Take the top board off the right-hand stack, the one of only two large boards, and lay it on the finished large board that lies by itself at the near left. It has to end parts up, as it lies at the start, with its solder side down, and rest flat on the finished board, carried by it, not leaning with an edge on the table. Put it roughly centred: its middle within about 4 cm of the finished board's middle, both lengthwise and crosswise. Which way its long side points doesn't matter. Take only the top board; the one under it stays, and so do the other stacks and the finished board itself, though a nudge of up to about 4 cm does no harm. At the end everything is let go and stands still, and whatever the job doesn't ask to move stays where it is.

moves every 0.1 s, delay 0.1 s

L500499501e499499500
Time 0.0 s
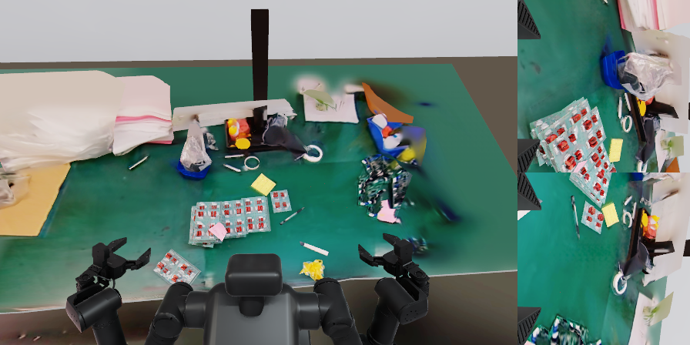C558 R598770347469558576593500538108e581785250 L374774348531558575592500462108e387777239

L499498504500501501500e496497501
L498496508501501502500e491493502
L497494512501502503500e487489502
L497492516501503504500e482485504
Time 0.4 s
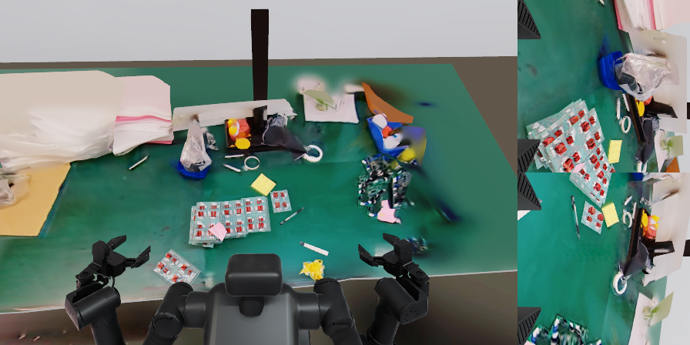C558 R598770347469558576593500538108e581785250 L374773350531558576592502461108e385776239

L498489521502504505500e478482506
L500486525503504505500e476479508
L502484529503504505500e473475511
L505483534503505504500e471472515
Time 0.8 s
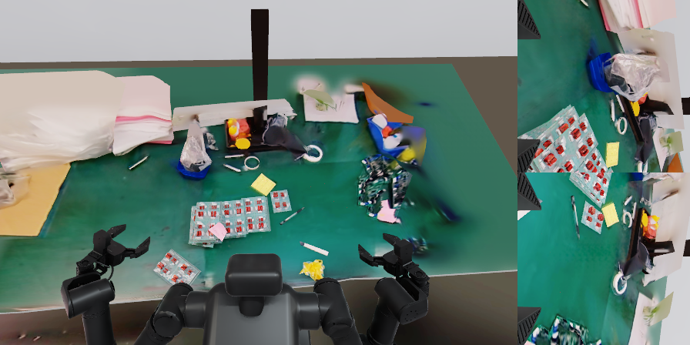C558 R598770347469558576593500538108e581785250 L374767360531557576589510456108e375768243

L508481538504505504500e470469519
L513480541504504503500e471467523
L519479544504504501500e472464527
L524478547504504500500e474463533
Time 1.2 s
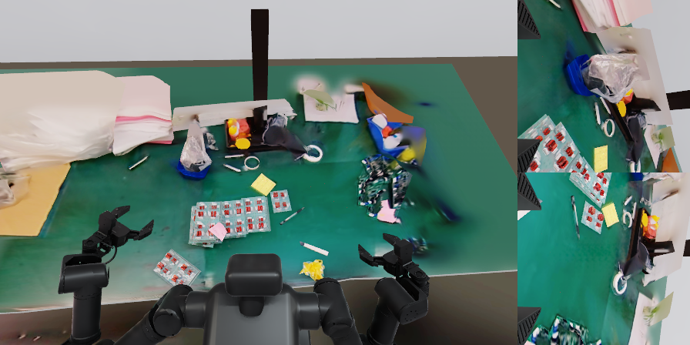C558 R598770347469558576593500538108e581785250 L379758376533553578586517452108e363756251

L528478550503503499500e476462538
L534479552503503497500e480462544
L539482553502501495500e485464547
L542487553501499494500e490466551
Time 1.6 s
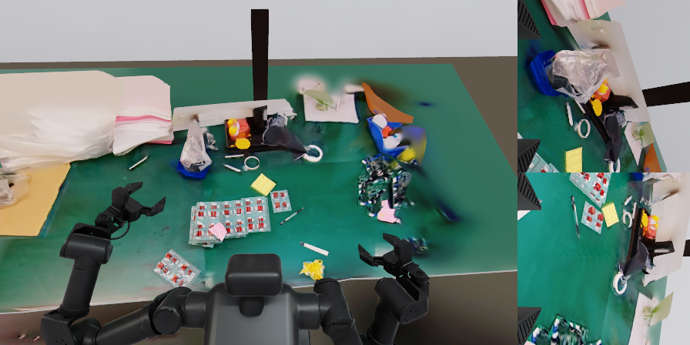C558 R598770347469558576593500538108e581785250 L392748397538547580585517450108e355741267

L547491553499499493500e495468555
L549496553497497492500e501471559
L551502551495495491500e507476561
L554510548493494491500e513480561
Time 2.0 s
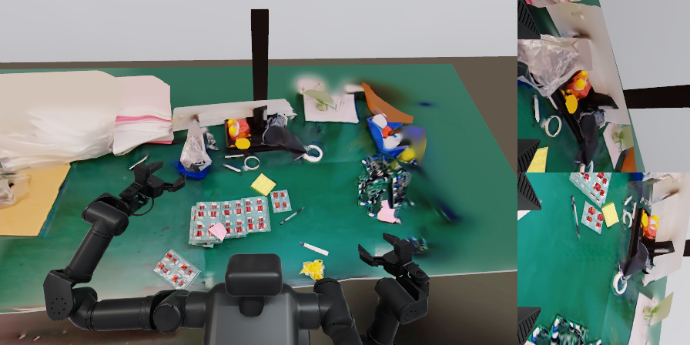C558 R598770347469558576593500538108e581785250 L411743419540543581588506453108e353728290

L554519544491492492500e519484561
L555528539488491492500e525489560
L555536533486490493500e530495558
L555543526484489495500e534499555
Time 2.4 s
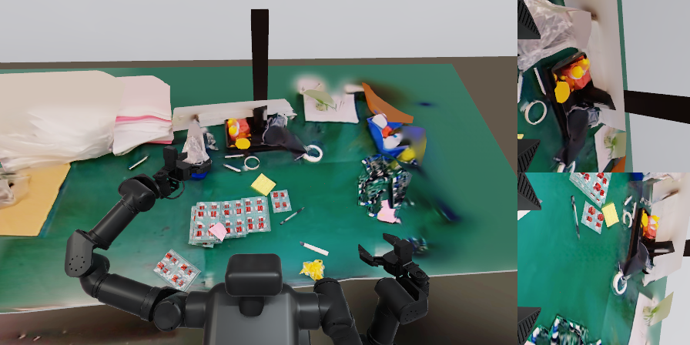C558 R598770347469558576593500538108e581785250 L433751436536549579593489465108e362722314

L555548517483489496500e538503551
L554553508482489497500e541507546
L551558498480488499500e543510542
L550560488479489501500e545512537
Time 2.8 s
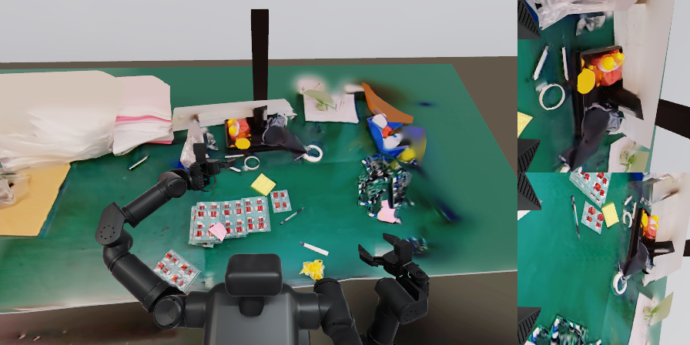C558 R598770347469558576593500538108e581785250 L453767443527564572596478483108e375723333

L548559479479491503500e545513532
L544556472479492504500e544515527
L541552467479492505500e543516522
L538547463481493505500e541515517
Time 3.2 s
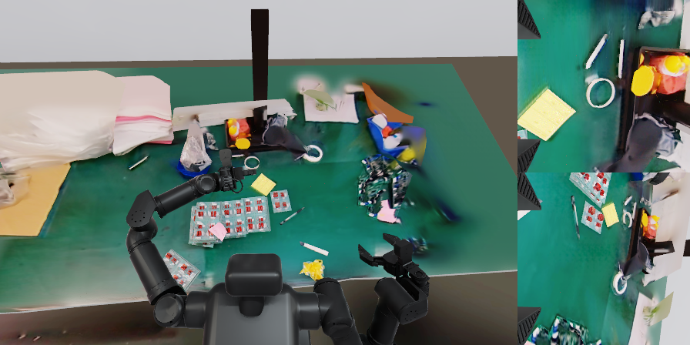C558 R598770347469558576593500538108e581785250 L474793433513586549598481506108e395728347

L534541461482495505500e537514513
L528536460483496506500e533513510
L523529463486496506500e530512507
L520522466488498505500e525510505
